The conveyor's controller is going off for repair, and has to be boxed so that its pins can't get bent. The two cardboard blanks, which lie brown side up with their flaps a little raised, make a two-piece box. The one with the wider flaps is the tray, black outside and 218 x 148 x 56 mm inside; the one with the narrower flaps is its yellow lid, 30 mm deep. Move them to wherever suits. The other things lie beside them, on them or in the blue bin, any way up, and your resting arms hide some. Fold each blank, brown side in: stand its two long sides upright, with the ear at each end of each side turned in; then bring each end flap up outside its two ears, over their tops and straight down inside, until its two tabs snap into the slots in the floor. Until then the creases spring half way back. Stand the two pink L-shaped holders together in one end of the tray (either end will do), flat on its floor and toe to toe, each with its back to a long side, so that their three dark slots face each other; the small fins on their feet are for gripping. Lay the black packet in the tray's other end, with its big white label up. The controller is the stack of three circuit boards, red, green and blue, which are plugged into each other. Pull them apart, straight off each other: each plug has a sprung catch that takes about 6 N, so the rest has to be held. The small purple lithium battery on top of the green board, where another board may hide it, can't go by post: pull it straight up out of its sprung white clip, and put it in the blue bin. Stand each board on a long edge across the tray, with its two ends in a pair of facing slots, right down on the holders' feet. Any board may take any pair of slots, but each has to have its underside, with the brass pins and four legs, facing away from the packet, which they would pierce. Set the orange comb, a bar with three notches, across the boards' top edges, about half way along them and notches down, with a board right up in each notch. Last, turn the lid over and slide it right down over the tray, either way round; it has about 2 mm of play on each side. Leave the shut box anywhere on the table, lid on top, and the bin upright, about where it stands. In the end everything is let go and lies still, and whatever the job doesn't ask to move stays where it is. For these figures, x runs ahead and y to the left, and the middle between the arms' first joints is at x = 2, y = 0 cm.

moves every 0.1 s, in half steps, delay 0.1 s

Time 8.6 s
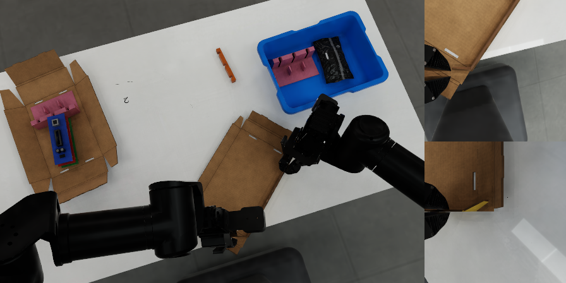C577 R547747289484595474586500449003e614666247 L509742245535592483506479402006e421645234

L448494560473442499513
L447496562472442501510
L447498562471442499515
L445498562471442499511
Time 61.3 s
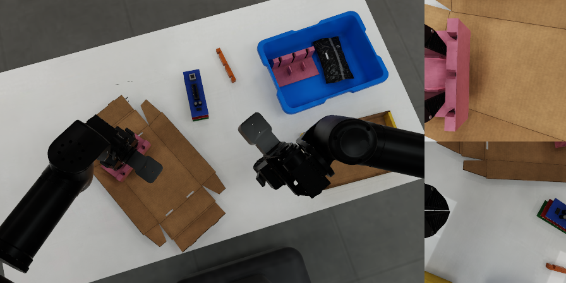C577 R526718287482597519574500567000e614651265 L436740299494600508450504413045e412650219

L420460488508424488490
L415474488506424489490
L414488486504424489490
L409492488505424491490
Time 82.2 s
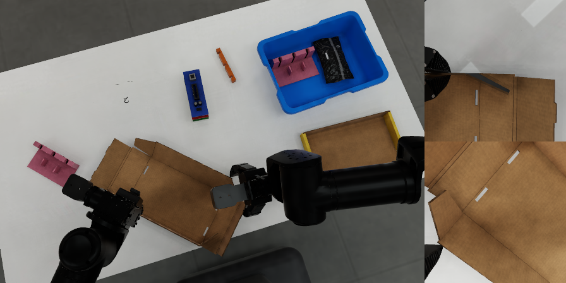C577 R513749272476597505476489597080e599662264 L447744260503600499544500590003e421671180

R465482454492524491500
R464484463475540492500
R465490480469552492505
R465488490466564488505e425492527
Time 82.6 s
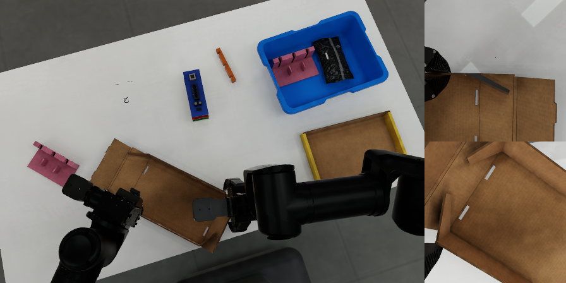C577 R508748265482598501494498600080e588668262 L447744260503600499544500590003e421671180

R467482485450564485511e426484532
R469476479434562484509e428476539
R467476491441568480507e425486521
R468482512462572475500e434496507
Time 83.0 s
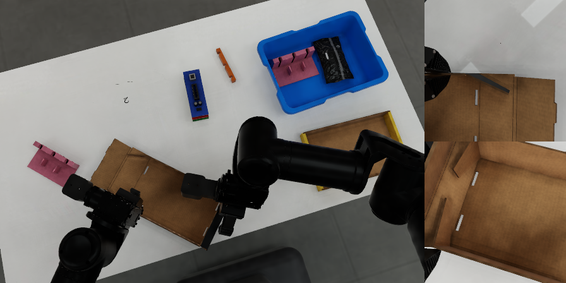C577 R504746261489596476528526592092e579666266 L447744260503600499544500590003e421671180

R482496515481572477500e480504495
R499504515491574478500
R518510508493572483500
R521506501492572491500
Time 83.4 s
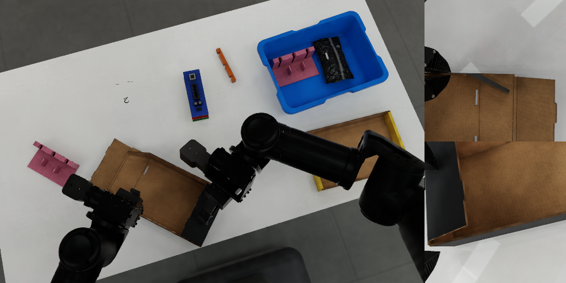C577 R502745264489595472569528567093e578667264 L447744260503600499544500590003e421671180

R513498500494572500488
R507492498496572507488e589522435
R503488497496572511478e586518426
R503488497497572514483
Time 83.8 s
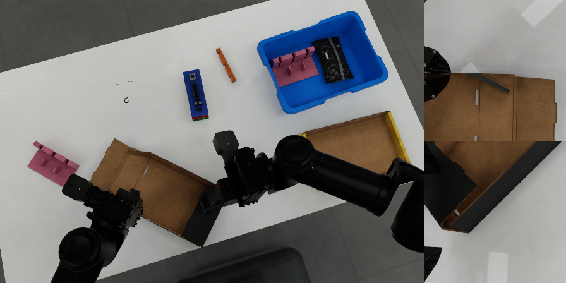C577 R504745265472594480594531514080e596673249 L447744260503600499544500590003e421671180

R497490495498572518480
R497492495500572519486
R491494497501562515483
R484496497501554511488
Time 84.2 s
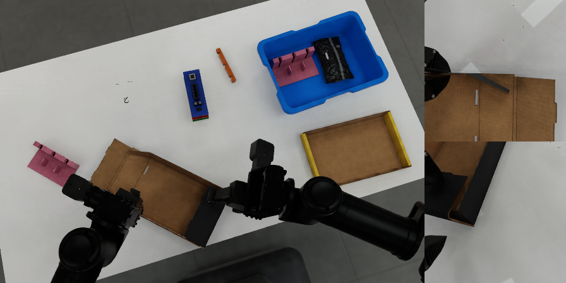C577 R503744265455589499585542468060e604677232 L447744260503600499544500590003e421671180

R478500501499534496487
R480504504495516484491
R486506504491504470488
R498512499488498460491
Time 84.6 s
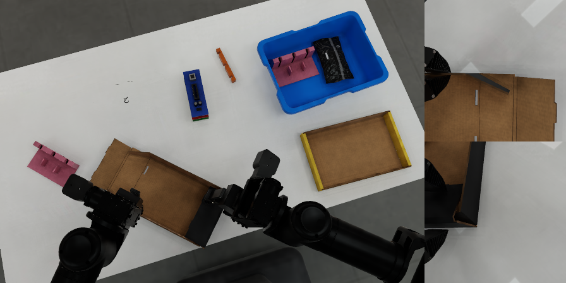C577 R500744266463593504582535454047e598681225 L447744260503600499544500590003e421671180

R501512498489494465486
R506516496489494469489
R508514494493498477483
R508512494496498482487e485492544
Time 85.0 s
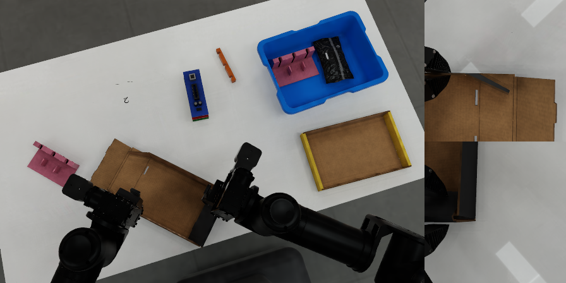C577 R500746266488599496589509455032e586682232 L447744260503600499544500590003e421671180

R511508493496498486482e498488548
R513506498498498489487
R516506497497498490478
R516504497499498491483e509486541
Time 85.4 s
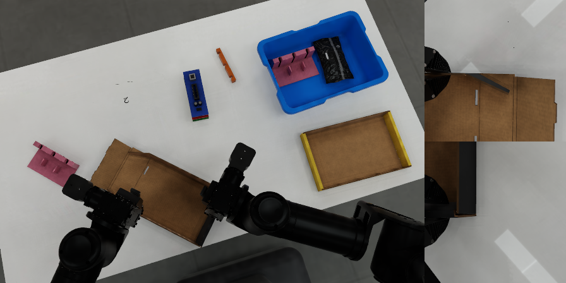C577 R502747264495600493589502455011e584681238 L447744260503600499544500590003e421671180

R511502499500500494490
R508502501501500498492
R508504501501500498492
R508504501501500498492
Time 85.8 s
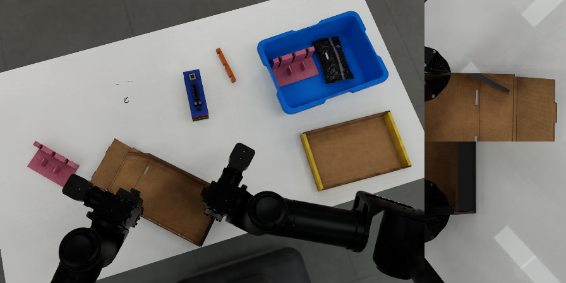C577 R502747264496600493589501455009e585680242 L447744260503600499544500590003e421671179

R508502501
R508502501
R508502501
R508502501
R508502501
R506502500
R504502499 L499502504500500500517
R501500498 L499502504500500500517
L499460504500500500514
Re502488532 L500418506502500501505e431442523
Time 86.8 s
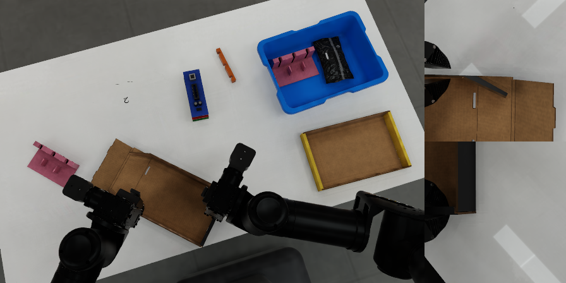C577 R503747264497600494589500455009e585679243 L448743259504600497544501590017e418669180

Re504484539 L496414494506518502500
L500432475505536504500
R499496516500484500492 L505466453502548501493
R502492530500470500492 L507488443502556501493e447430488
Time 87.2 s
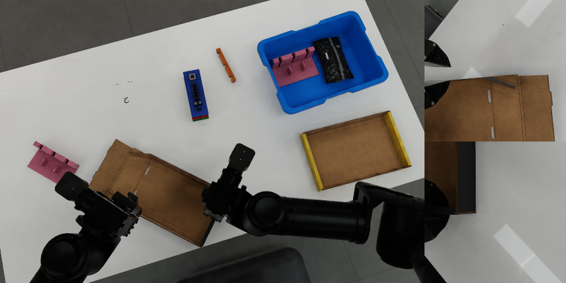C577 R503747264497600493590499457009e585677248 L448730255503600499558500581017e408659180

R505492548502466501492e508458575 L505500436501558503492e450428492
R500494551501464503492e503452579 L504498438503558503495
R501496553504462501492 L503500440503558503490
R498498550502462501492 L503500440503558503493
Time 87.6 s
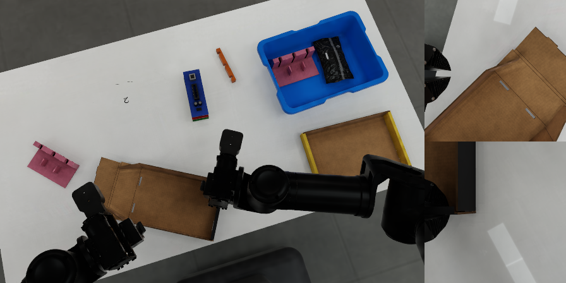C577 R503747271499600492598500482009e586671259 L450730242501600499586499551005e400647178

R497498547500462500492 L503498465501534503500
R492498550502464501492e472452558 L499498491500510500500
R485496545502464501492e464450557 L499498504
R486496546503462499492 L498498506
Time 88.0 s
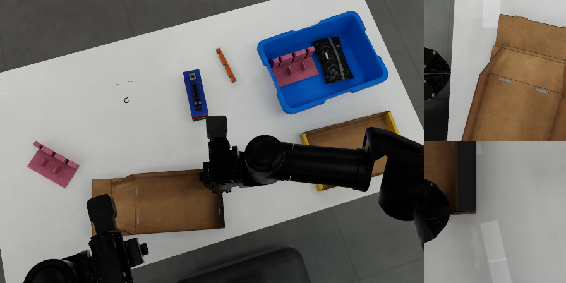C577 R502747279500600492599500510009e582663268 L450730236500600499595500532000e398643176

R486500542502468501492 L498496506
R488504536500472500492 L498496506e493488508
R492502523500486500492 L499498504e493488508
R494500513
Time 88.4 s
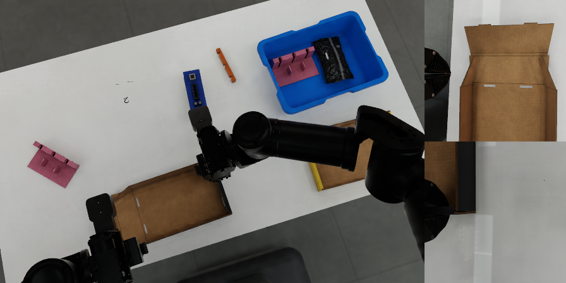C577 R500747287502600493594500533009e575657275 L450730236500600500595500532000e398642177

hold
hold
hold
hold
hold
